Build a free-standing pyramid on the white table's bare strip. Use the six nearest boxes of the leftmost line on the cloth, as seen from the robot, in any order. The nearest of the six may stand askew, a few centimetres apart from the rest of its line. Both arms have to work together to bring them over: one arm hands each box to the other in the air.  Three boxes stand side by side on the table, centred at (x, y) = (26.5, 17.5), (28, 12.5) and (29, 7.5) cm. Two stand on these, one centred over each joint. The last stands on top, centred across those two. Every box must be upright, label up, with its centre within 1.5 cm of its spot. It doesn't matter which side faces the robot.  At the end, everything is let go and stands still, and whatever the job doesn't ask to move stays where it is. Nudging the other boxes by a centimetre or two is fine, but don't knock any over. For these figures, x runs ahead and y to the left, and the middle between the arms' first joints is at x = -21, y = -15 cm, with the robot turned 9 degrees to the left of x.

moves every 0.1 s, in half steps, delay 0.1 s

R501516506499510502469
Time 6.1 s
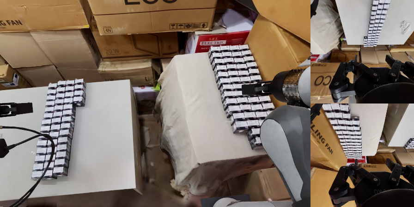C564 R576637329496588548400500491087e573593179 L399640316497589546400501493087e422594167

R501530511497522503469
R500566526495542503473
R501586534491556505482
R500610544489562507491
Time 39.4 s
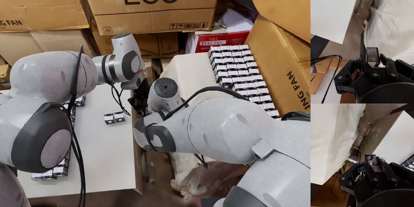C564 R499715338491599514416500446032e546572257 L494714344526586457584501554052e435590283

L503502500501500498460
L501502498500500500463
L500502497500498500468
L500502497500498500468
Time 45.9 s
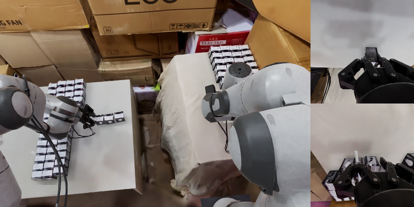C564 R585725347520598500498500600057e555575272 L420777359550586508485500599035e395619301

R506502502 L498502499500500500521e490502497
R503502503500500500460 L497500500500500500511e487502497
R503502503500500500460
R503502503500500500460
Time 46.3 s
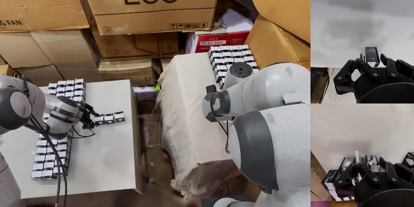C564 R586725347520598500498500600044e555575272 L420777359550586507485501599060e394620301

R502502501500500500460
R502504501500500500465
R502504501500500500468
R502504501501500498468
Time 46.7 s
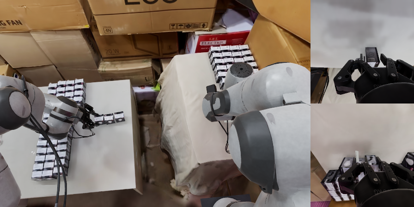C564 R586725347520598500498500600032e555575272 L420777359550587507485501599060e394620301

R502502501500500497468
hold
hold
hold
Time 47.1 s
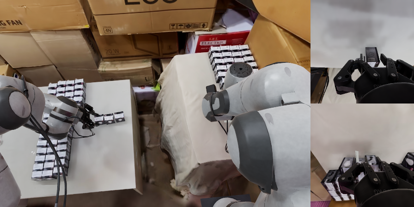C564 R586725347521598500498500600032e554575272 L420777359550587507485501599060e394619300

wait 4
R494498501 L498486499
R486494499 L496472499
R463482498 L490438497
R451472497 L485418496
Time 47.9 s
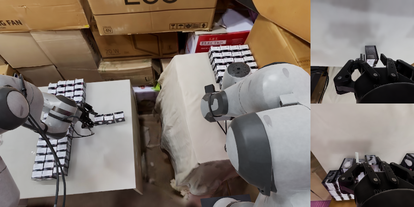C564 R583724347521598500498500600032e554575271 L419773359549587508484500599060e395615299

R437462495 L507398495500508500500
R431462493500498500490 L529396495498514499500
R419470492500480500490 L555404498497524500500
R418480490500464500490 L562412499499532502500
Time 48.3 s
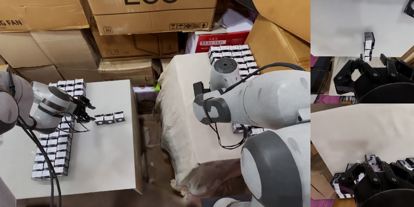C564 R569717346521598501494500600032e557571264 L423752359551586505492499600060e399600291

R419490489499446502490 L571420501499534502500
R418492490499434502490 L574422501497534500500
R417496492499430502490 L578426502497536500500
R415498491500430500490 L579428504499536502500
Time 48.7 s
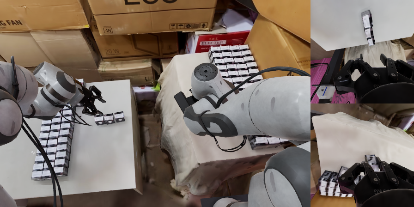C564 R551715344518598508453501588032e562569259 L439735359550586492518499598060e409591286

R412500491499430502490 L582430504499536502500
R412500491499428502490 L586432502499536502500
R415500491499428502490 L586434502497536500500
R415502491499430502490 L587438501499536502500
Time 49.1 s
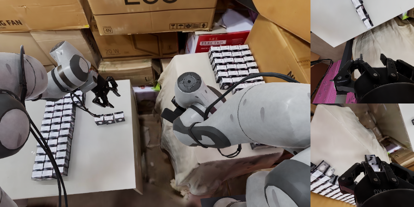C564 R532714342511598516414502551032e560569258 L457719360546586479544499590060e416587282

R412504491499430502490 L588440496499536502500
R413504494499428502490 L590440493499534502500
R415504493499428502490 L589452482497534503500
R418504493499430502490 L586462477499536502500
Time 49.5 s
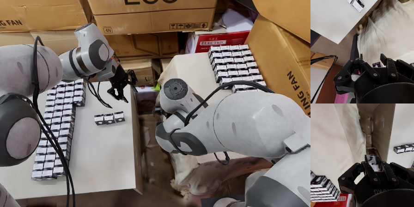C564 R511715340500598518400501491032e552571257 L479705357537586466569499573060e423587282

R434504496499434502490 L572486468499534502500e517514514
R444504496499438502490 L553502466499532502500
R467504499499458502490 L523512478499520502500
R482502501499476502490 L512508489500512500500
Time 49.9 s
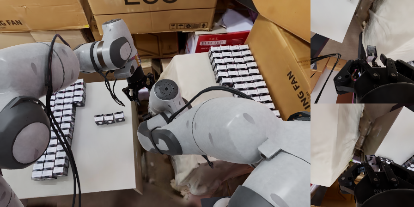C564 R501715338492598516412501453032e547572257 L491703351529586459582500557060e426588283

R494502501500490500490
hold
hold
L497502500
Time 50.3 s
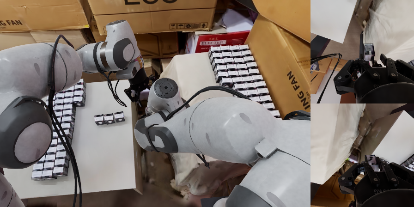C564 R499715338491598515416500446032e546572257 L492704350527587458584500554060e427589283

hold
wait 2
L502512494
L506524489
L511538483
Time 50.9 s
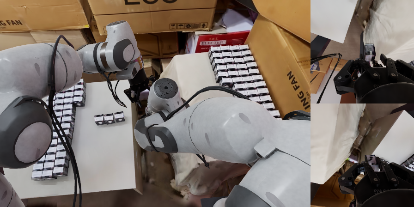C564 R499715339491598515416500446032e546572257 L492705349527586458584500554060e427589284

L514542483
L511534483
L509526489
L505514494500500500460
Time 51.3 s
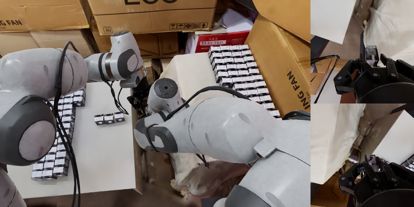C564 R499715339491598515416500446032e546572258 L494713345527587458584500554060e428590285

L505510497500500500460
L503506500500500500460
L502502501500498500460
L500502500500498500463
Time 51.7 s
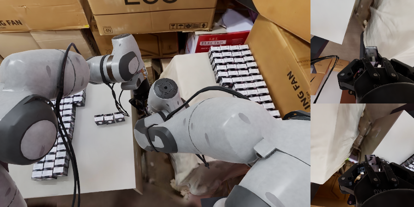C564 R499715338491598515416500446032e546572258 L494714345527586457584500554032e428591285

L500502500500500500468
L500502500500500500468
R501500498500500500525 L500502500500500500468
R501500498500500500525
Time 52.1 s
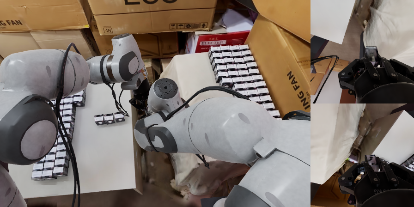C564 R499715339491598515416500446032e546572258 L494714345527586458584500554032e428591285

R503500497500500500525
R502500494500500500518
R509494489500500500509 L492498514
R515486484 L483496527
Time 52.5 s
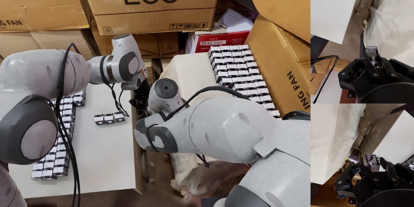C564 R500715338491598515415500447057e549572257 L494715345527587458584500554032e427592286

R542480477498506499500 L460496550500496500490
R563478476498512499500 L444496566498492499490
R583482480500530500500 L417506561498472499490
R588484486500548500500 L403516550498456499490
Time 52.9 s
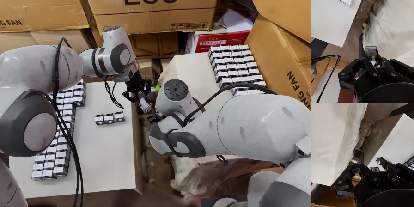C564 R509712335492598515411500454057e559569256 L485714356530587460580500560032e425593288

R593490490501558498500 L395530525501444498490
R589490495503564497500 L396534511502436501490
R589494495503566497500 L399542498502434501490
R588494496501566498500 L400546496503434500490
